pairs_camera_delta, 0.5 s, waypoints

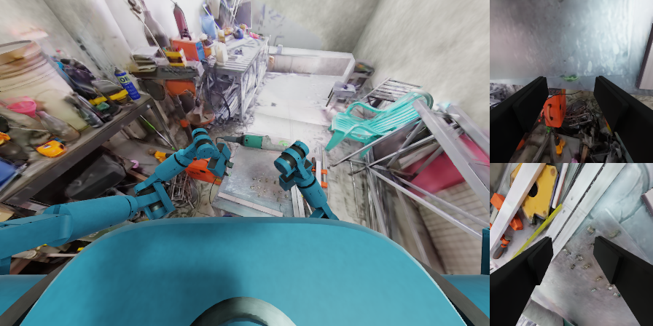R 241 109 681, 22 52 83, -83 55 -12, 48. L -95 36 756, 23 46 86, -29 87 -39, 51. Base. Camera 718, 0 -59 -81

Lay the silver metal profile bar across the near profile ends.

R: position x=+7 y=+121 z=-65 rotation rx=-9.4 ry=+8.8 rz=+22.5 grip=-1 | L: position x=+0 y=+96 z=-61 rotation rx=-11.6 ry=+1.9 rz=+1.1 grip=-1
